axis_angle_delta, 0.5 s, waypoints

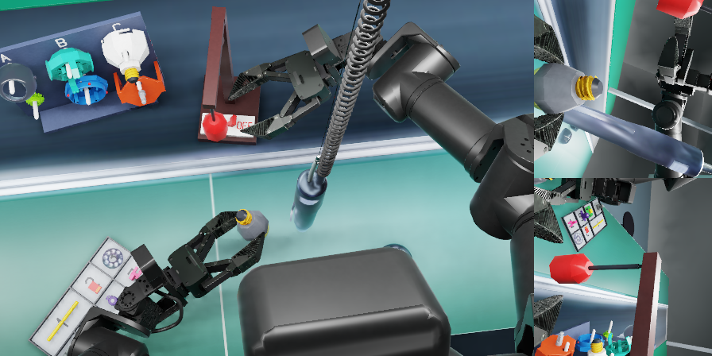R 475 60 245, -23 91 -35, 97 24 0, 61. L 303 46 141, 51 -86 2, -80 -47 37, 54. Camera 69 50 1217, 29 -3 -96, -11 -99 0

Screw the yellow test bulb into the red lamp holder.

right position: 0.0 0.0 0.0; gripper: 6.0
left position: 7.6 2.8 -1.5; rotation: 0.80 -0.43 -0.41 13.5; gripper: 4.1
